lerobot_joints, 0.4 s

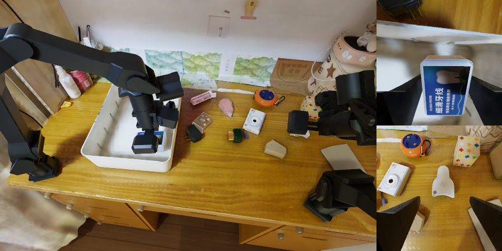R joints -41 40 27 -45 6 9, 198 -382 95, 55 -1 -84, -1 -100 0, 82. L joints 1 106 73 -55 9 18, 115 81 56, -14 -10 -99, -98 -11 15, 57. Camera -186 -62 566, 59 8 -81, 13 -99 0
{"right_j1.pos": -41.3, "right_j2.pos": 39.7, "right_j3.pos": 27.3, "right_j4.pos": -44.9, "right_j5.pos": 6.1, "right_j6.pos": 9.3, "right_grip.pos": 95, "left_j1.pos": 1.4, "left_j2.pos": 106.0, "left_j3.pos": 73.2, "left_j4.pos": -55.2, "left_j5.pos": 9.3, "left_j6.pos": 17.6, "left_grip.pos": 67}

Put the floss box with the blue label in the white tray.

{"right_j1.pos": -41.3, "right_j2.pos": 39.7, "right_j3.pos": 27.3, "right_j4.pos": -44.9, "right_j5.pos": 6.1, "right_j6.pos": 9.3, "right_grip.pos": 95, "left_j1.pos": 0.9, "left_j2.pos": 107.9, "left_j3.pos": 69.9, "left_j4.pos": -49.9, "left_j5.pos": 9.4, "left_j6.pos": 17.2, "left_grip.pos": 90}
